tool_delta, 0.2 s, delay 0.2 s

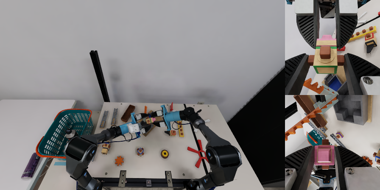R 95 680 438, -77 59 23, 27 64 -72, 31. L 58 689 432, 89 13 44, 26 65 -72, 54. Camera 853, 2 71 70, 100 -3 0

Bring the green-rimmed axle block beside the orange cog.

R523492484504509499469 L473502490500491496459
